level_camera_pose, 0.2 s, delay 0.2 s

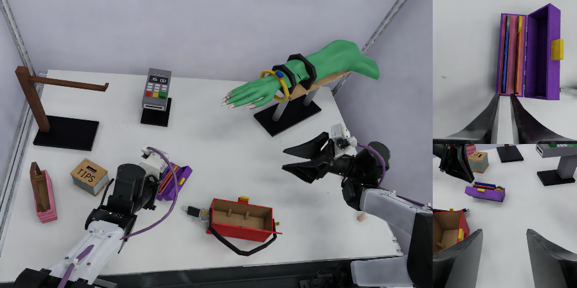R 318 654 456, -98 -3 20, 20 1 98, 50. L -27 789 407, 34 52 79, 93 -3 -38, 14. Camera 859, 15 80 58, 98 -18 0
R580663364402497520520501598050 L493697352534552579593497462014

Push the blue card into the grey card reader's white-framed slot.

L495696354541543581589499455008
